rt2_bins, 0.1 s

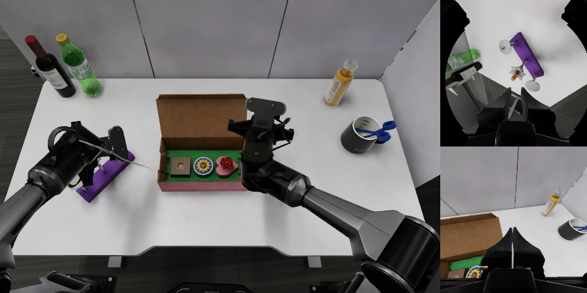R 395 -108 235, 86 -14 -50, -17 -99 -1, 0. L 298 324 187, 29 41 -87, -89 -22 -40, 20. Camera -7 -13 853, 45 1 -89, 2 -100 0

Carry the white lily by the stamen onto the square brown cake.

0 128 128 128 128 128 128 255 129 129 128 117 127 138 202
